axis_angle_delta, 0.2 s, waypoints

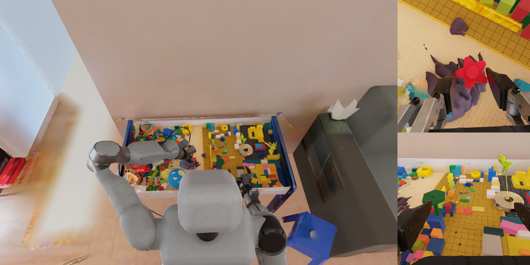R 413 -199 155, 95 16 -27, 16 -99 -2, 100. L 515 58 68, 24 -36 -90, -83 -55 0, 38. Camera -160 21 1337, 57 0 -82, -2 -100 -1

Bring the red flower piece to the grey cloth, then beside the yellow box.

left position: 0.9 1.5 -1.1; rotation: 0.04 -0.02 1.00 1.9; gripper: 2.2
